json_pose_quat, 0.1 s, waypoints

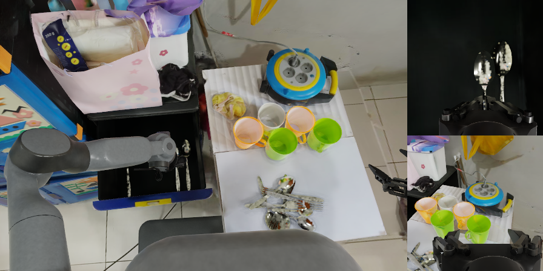R 296 -465 246, 76 27 -59, 35 -94 2, 89. L 437 64 -204, 12 -10 -99, -1 -100 10, 7. Camera 102 -17 976, 36 -2 -93, -6 -100 0
{"right": {"position": [0.296, -0.465, 0.246], "rotation": [0.073, -0.877, -0.164, -0.446], "gripper": 0.089}, "left": {"position": [0.437, 0.064, -0.204], "rotation": [0.048, 0.997, -0.001, 0.061], "gripper": 0.007}}

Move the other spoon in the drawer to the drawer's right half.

{"left": {"position": [0.438, 0.066, -0.210], "rotation": [0.045, 0.997, 0.002, 0.061], "gripper": 0.000}}
